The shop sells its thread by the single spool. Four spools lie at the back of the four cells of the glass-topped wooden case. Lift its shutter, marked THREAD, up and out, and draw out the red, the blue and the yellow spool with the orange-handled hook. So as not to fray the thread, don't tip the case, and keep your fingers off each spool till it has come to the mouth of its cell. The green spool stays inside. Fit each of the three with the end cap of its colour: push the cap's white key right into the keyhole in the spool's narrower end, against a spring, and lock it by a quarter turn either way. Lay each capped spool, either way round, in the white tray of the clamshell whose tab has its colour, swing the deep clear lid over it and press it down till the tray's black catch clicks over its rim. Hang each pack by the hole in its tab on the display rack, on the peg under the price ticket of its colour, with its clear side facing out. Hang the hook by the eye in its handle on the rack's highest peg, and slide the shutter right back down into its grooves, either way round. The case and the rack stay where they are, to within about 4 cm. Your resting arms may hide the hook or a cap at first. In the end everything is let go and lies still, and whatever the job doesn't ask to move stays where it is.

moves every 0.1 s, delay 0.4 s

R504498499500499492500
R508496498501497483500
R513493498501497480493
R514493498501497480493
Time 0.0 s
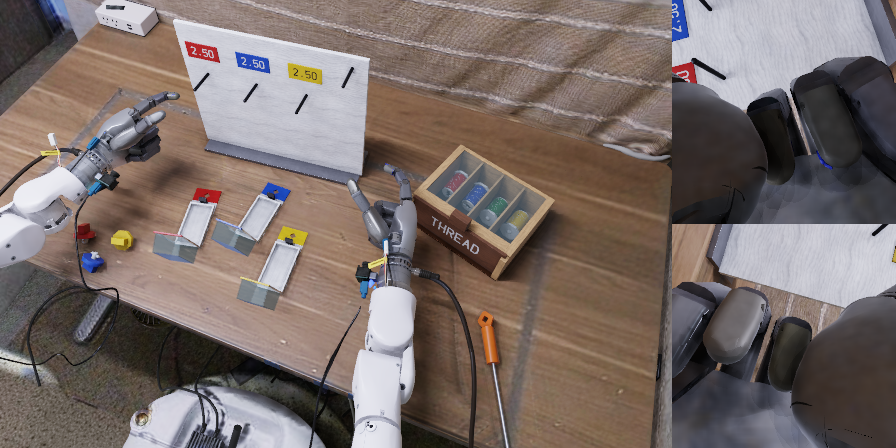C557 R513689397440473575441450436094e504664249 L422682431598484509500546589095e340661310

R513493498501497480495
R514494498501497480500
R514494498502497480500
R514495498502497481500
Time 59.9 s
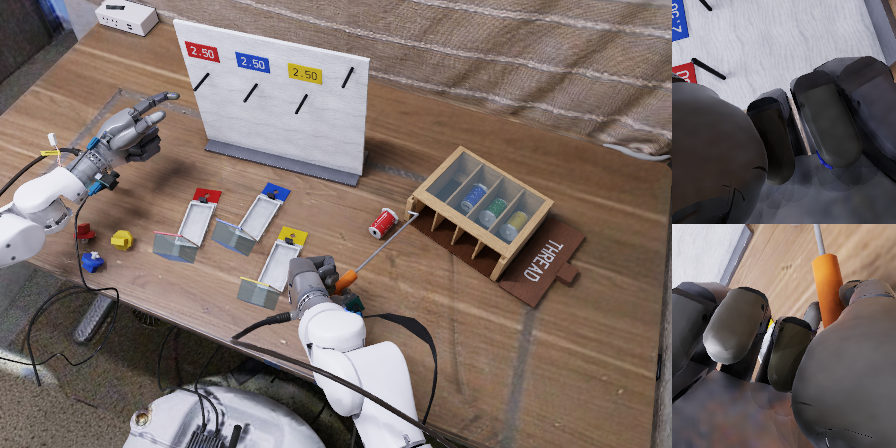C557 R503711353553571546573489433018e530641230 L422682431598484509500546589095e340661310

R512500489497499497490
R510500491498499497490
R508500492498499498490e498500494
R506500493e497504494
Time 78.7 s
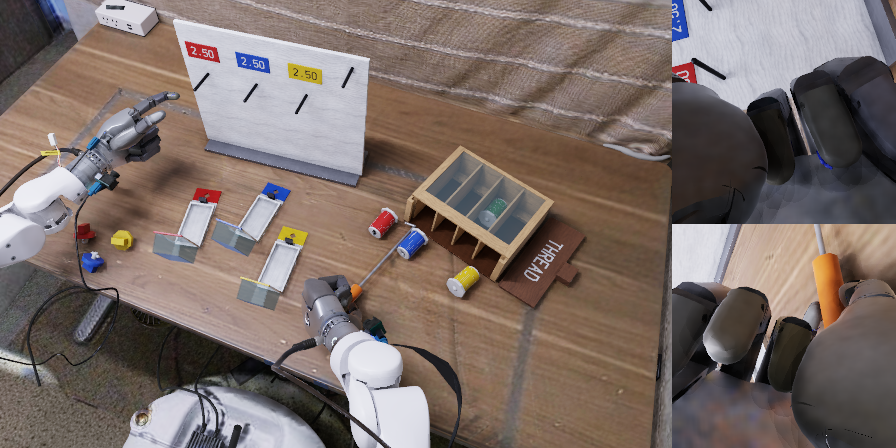C557 R505720351542573555578503437018e521648221 L422682431598484509500546589095e340661310

R501494501
hold
hold
hold
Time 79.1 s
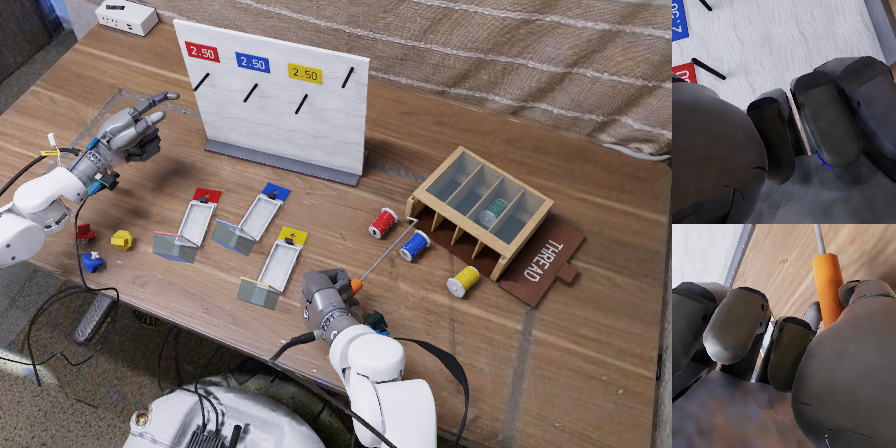C557 R505713351541573554578503437018e523646220 L422682431598484509500546589095e340661310

hold
R502496501501509500490 L506501490502503507488
R504492502502517500490 L513502479505506514488
R500492502502519501490 L516502473506508516485
R499494502502518502490 L517503471506509516490
R499497503503518502490 L516503471506509516486
R499500504503519502490 L516502472506508516490
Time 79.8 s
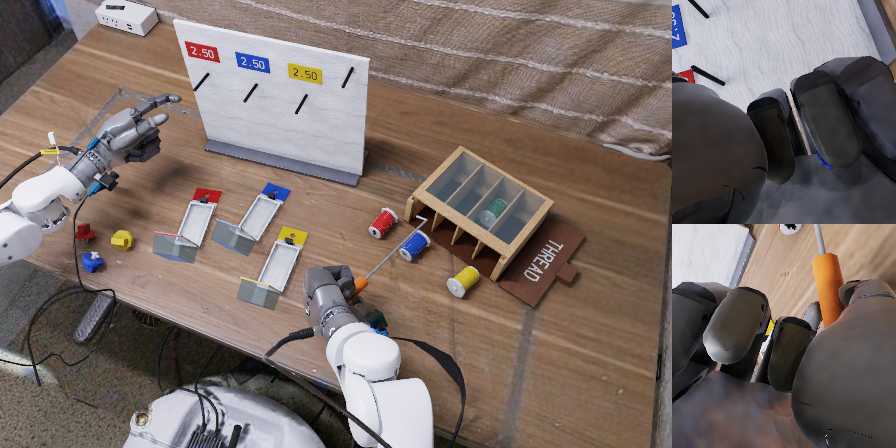C557 R507711352548572551572502430018e521648219 L423682429599490506499544590086e337660310

R498503503502519502490 L517503472505508516486
R497503505502518502490e474520511 L518502471505508516490
R498503506503518502490e474518513 L517502472506508516486
R500505506503518502490 L517501471506509516490
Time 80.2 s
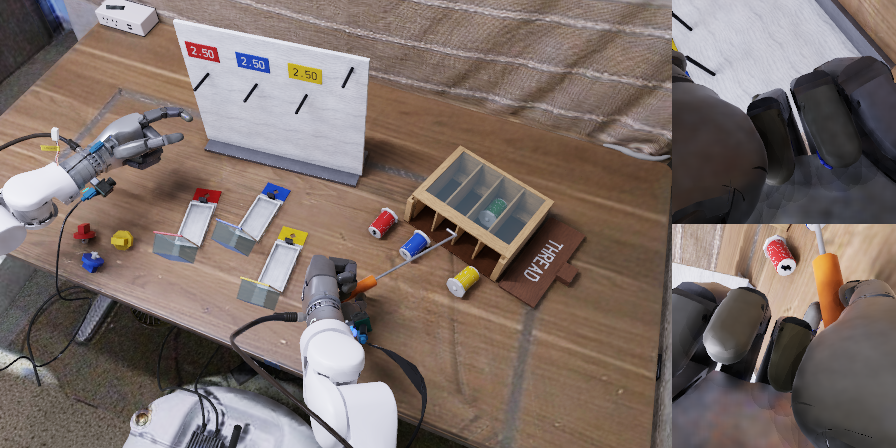C557 R510709352560570538550504413018e512656219 L429683419599514495499536593063e329656309

R499509505503519502490 L518501472506509516492
R498510506502519502490 L518498473506509516495
R497513506502518503490 L518498473506508516500
R498514507503518502490 L519498473507508516500
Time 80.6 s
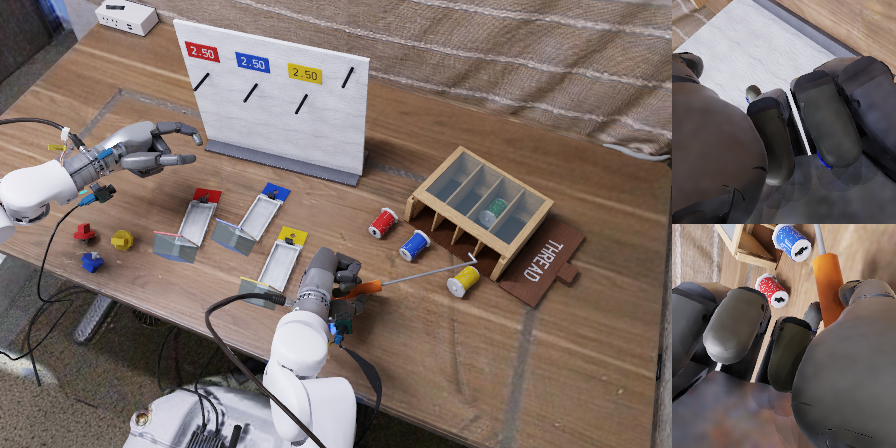C557 R511710353568570522525507403018e500664222 L436685408592538487502530596041e323651310

R499518506502518502490 L520498472506509515500
R497521506502516502490 L519498472506509515500
R497518506501510501490 L518498473506509516500
R496516504500504501490 L519497472506509516500
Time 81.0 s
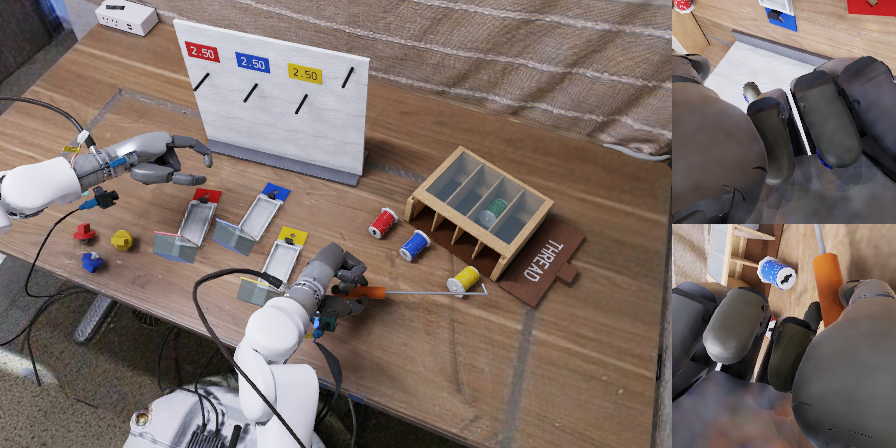C557 R513715354571570505497510401018e488670229 L442687398578560481506523597033e320646314

R498508502e501500504 L514496483504505508500
R499503502 L514496484503505507500
L510501484504505510500
L514497482504506509500
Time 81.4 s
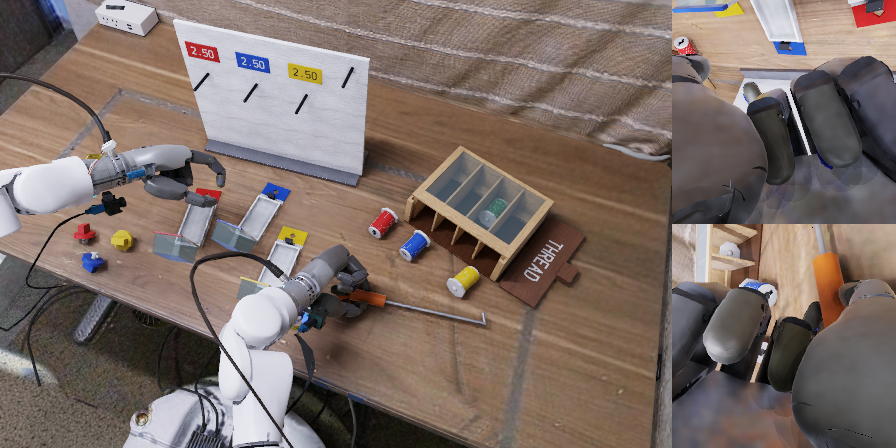C557 R514722355570571493478512403018e480672236 L448688388558578479512517598033e323644319

L510498488502504505500
L508499491501503504500
L506500492502502505500
L507498491502503504500
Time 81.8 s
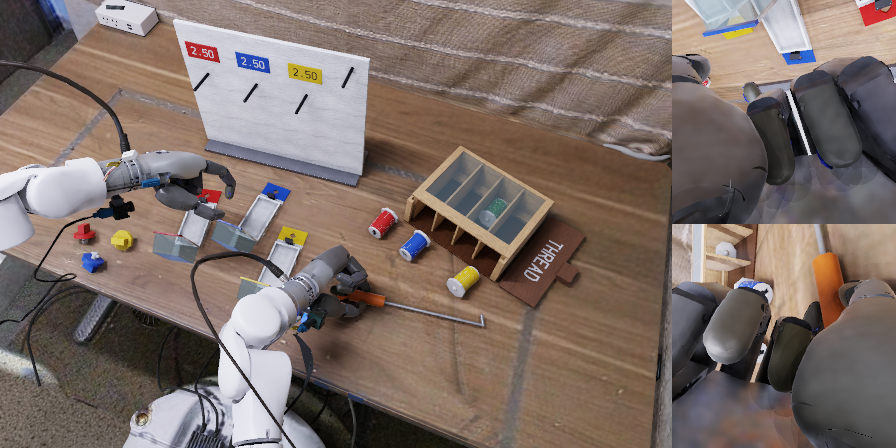C557 R514723355570571493478512403018e480672237 L452688382546587480517514598033e327643325

L507498491501503504500
L505499493502502504500
L506498493502502504500
L506499491501503504500
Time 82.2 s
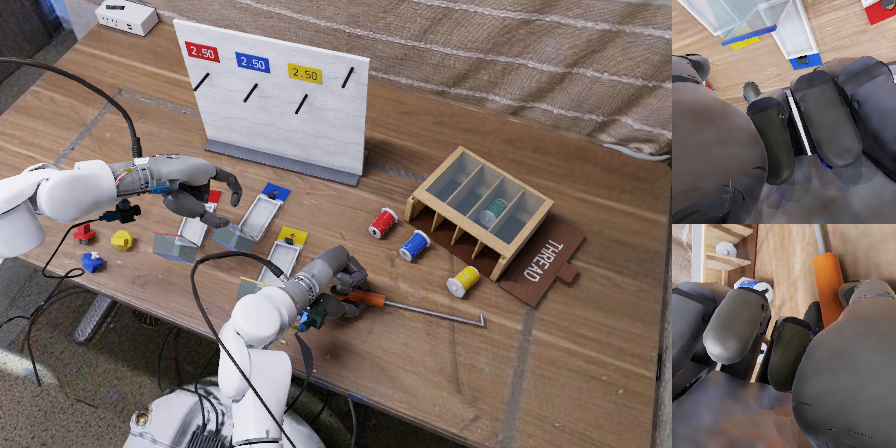C557 R514723355570571493478512403018e480672237 L455688378538590480519513597033e331642328

L505498494501502502500
L503498498
hold
hold
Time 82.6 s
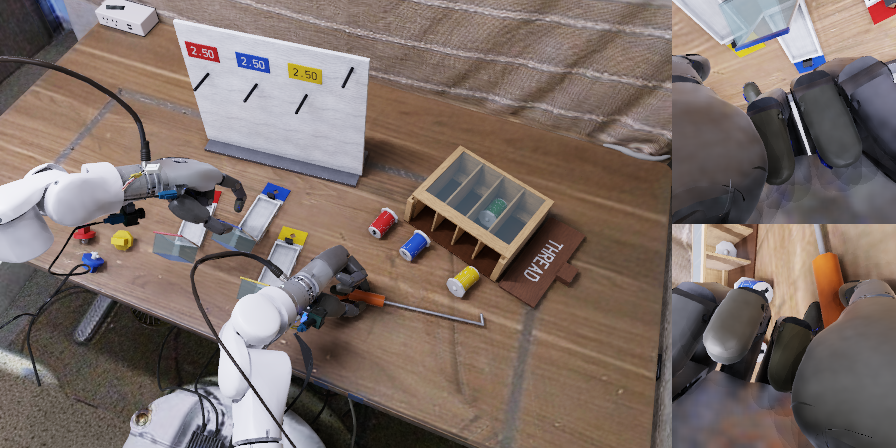C557 R513723356570571493478512403018e480672237 L456688375532593481521513597033e333641331

hold
R500500500500500500516
R500500500500500500516
R500500500500500500511
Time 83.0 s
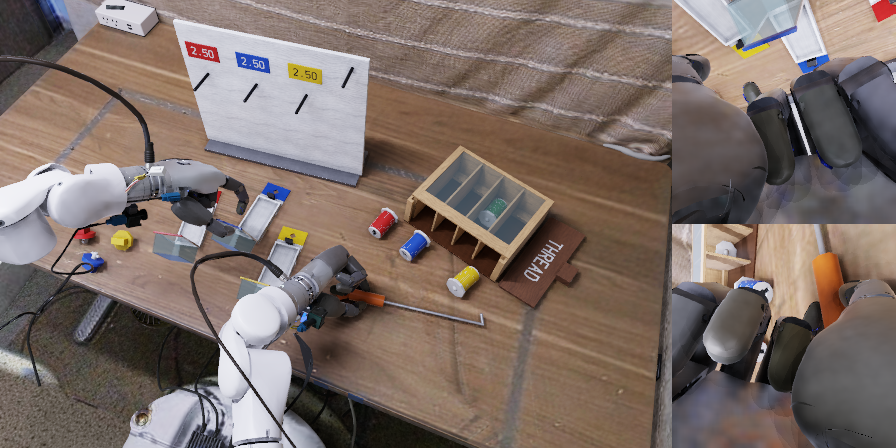C557 R513723356570571493478512403018e480672237 L457688374531593481522512597033e335641332

hold
hold
hold
hold
R500485499 L505508498
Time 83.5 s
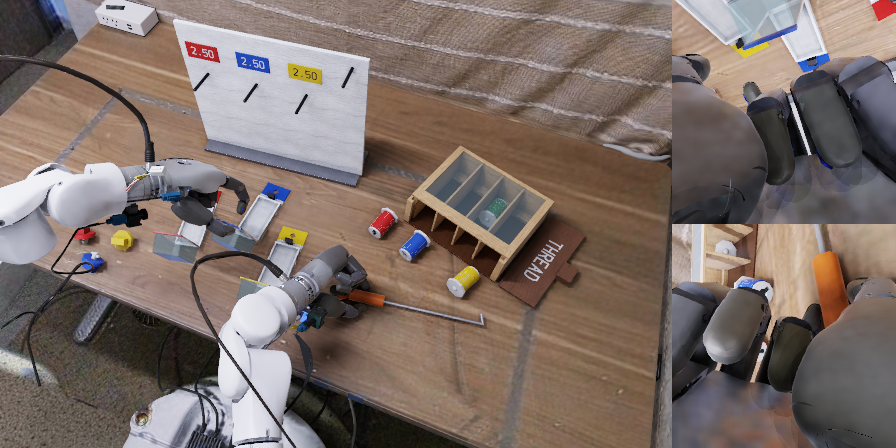C557 R513723356570571493478512403028e480672237 L457688374531593481522512597033e335641332

R501470499500499501500 L510516496
R503473503 L507515496
R510479504501497500505 L514515493
R513483503498494502505 L525515491
R519478505498493501500 L531518487
